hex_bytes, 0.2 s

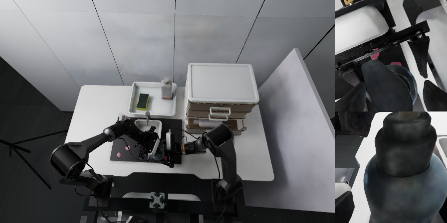R -62 975 250, -92 38 -3, -2 2 100, 93. L -67 900 256, 55 82 -19, -34 1 -94, 63. Camera 1047, -1 89 46, 100 1 0

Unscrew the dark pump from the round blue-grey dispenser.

8008047FC8008008000DB8008047F88008008005AF
